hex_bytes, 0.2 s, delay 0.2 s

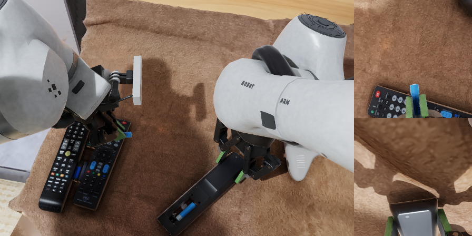R 106 726 299, -26 94 -22, 66 1 -75, 49. L -114 672 350, 35 94 0, 13 -5 -99, 9. Camera 750, 0 87 49, 100 0 0

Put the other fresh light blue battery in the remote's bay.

800800800800800800E6C8AAA338568DB7AC5E0FEC
